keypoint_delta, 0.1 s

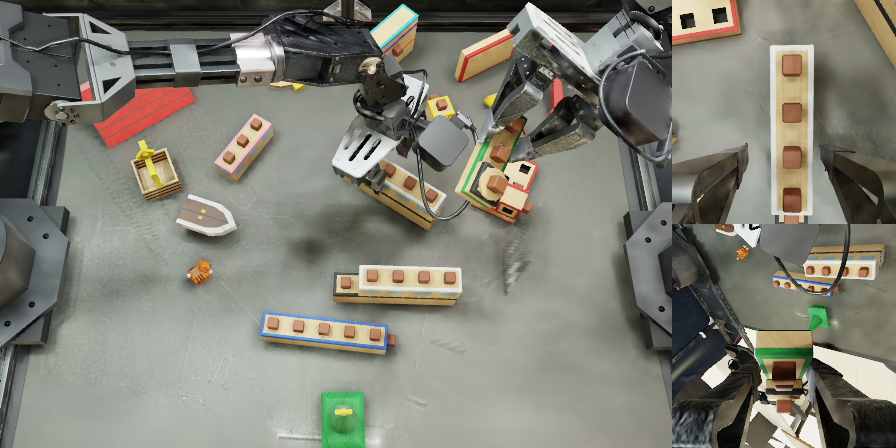R 155 532 303, -59 73 -34, 81 52 -28, 31. L 73 777 402, 23 96 -13, -57 3 -82, 54. Camera 839, 0 92 38, 100 0 0

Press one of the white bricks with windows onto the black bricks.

R500500500525516491475484509 L501510499496500499496502499
